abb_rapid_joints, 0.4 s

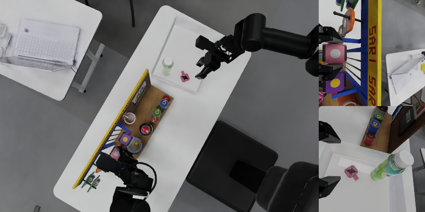R joints -40 -61 41 -86 -82 64 11, 483 -319 144, 30 48 -82, 30 -87 -40, 69. L joints -63 38 -54 -81 113 54 62, 618 187 267, 58 -3 -81, -4 -100 1, 43. Camera 523 4 1151, 4 -8 -100, -88 -48 0
T_ROB_R: MoveAbsJ [-39.9,-60.5,41.4,-85.7,-82.2,64.5,10.8], vmax, fine, tool0;
T_ROB_R: g_MoveTo 69.0;
T_ROB_L: MoveAbsJ [-63.5,37.9,-53.6,-81.2,112.8,53.8,61.6], vmax, fine, tool0;
T_ROB_L: g_MoveTo 43.4;

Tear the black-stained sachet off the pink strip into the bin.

T_ROB_R: MoveAbsJ [-39.5,-61.5,40.8,-87.2,-83.5,64.8,9.9], vmax, fine, tool0;
T_ROB_R: g_MoveTo 70.3;
T_ROB_L: MoveAbsJ [-63.0,37.9,-53.8,-81.2,112.2,53.5,61.1], vmax, fine, tool0;
T_ROB_L: g_MoveTo 24.5;
